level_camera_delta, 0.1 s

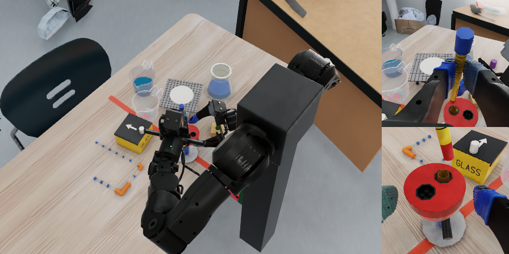R 18 1072 707, -93 34 -15, -16 0 99, 77. L -20 939 679, 24 13 96, 97 0 -24, 9. Camera 1206, 1 83 56, 100 -1 0

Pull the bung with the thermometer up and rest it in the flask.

R493504498500500500501 L500500500500500500491
